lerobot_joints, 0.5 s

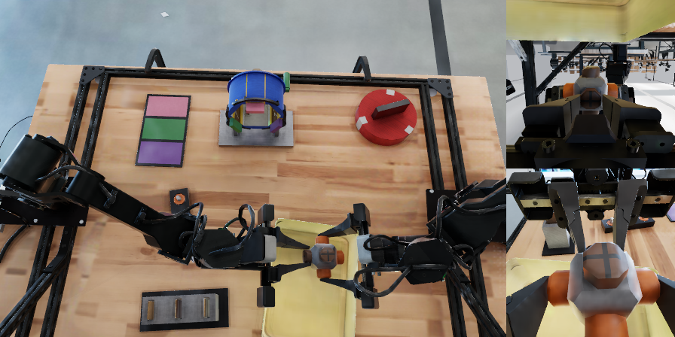R joints 36 72 27 14 31 17, -127 -133 157, -2 90 -43, 100 2 -1, 76. L joints -19 118 66 39 -20 -4, -128 -92 158, 3 -97 -23, 100 3 0, 24. Camera -232 -10 863, 37 3 -93, 4 -100 -1
{"right_j1.pos": 35.7, "right_j2.pos": 71.6, "right_j3.pos": 27.3, "right_j4.pos": 14.3, "right_j5.pos": 30.7, "right_j6.pos": 16.7, "right_grip.pos": 95, "left_j1.pos": -18.7, "left_j2.pos": 118.2, "left_j3.pos": 65.5, "left_j4.pos": 39.1, "left_j5.pos": -20.5, "left_j6.pos": -4.4, "left_grip.pos": 30}

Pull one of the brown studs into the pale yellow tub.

{"right_j1.pos": 38.2, "right_j2.pos": 68.2, "right_j3.pos": 25.0, "right_j4.pos": 12.7, "right_j5.pos": 32.9, "right_j6.pos": 18.0, "right_grip.pos": 44, "left_j1.pos": -18.7, "left_j2.pos": 118.2, "left_j3.pos": 65.6, "left_j4.pos": 39.0, "left_j5.pos": -20.5, "left_j6.pos": -4.4, "left_grip.pos": 0}
